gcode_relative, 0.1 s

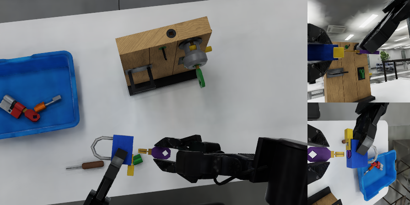R 313 11 232, 25 66 -71, 97 -21 15, 30. L 322 109 222, 83 -54 12, 16 4 -99, 28. Camera 233 38 1178, 22 -2 -98, -11 -99 0

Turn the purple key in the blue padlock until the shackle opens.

T1 G91 G1 X1.0 Y2.8 Z-0.2 A-0.9 B0.0 C0.0 S0.0
T2 G91 G1 X0.0 Y0.0 Z0.0 A0.0 B0.0 C0.0 S0.0
